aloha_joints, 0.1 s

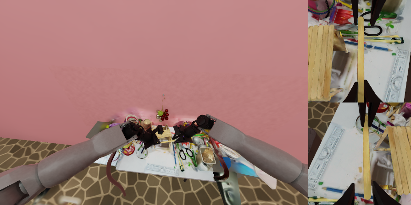R joints -39 -48 57 102 -13 -19 61, 508 -64 156, -6 67 -74, 98 19 10, 22. L joints 41 51 -64 -110 33 38 34, 495 35 157, 12 -67 -74, -98 -19 1, 8. Torso joints -485. Base. Camera 157 58 755, 76 0 -65, 1 -100 0
[0.717, 0.888, -1.123, -1.917, 0.583, 0.665, 0.592, 0.08, -0.675, -0.843, 0.994, 1.781, -0.219, -0.338, 1.069, 0.24, -0.485, 0.000, 0.000, 0.000]

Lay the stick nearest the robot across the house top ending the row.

[0.717, 0.888, -1.123, -1.917, 0.583, 0.665, 0.592, 0.05, -0.674, -0.834, 0.995, 1.779, -0.219, -0.338, 1.062, 0.24, -0.485, 0.000, 0.000, 0.000]
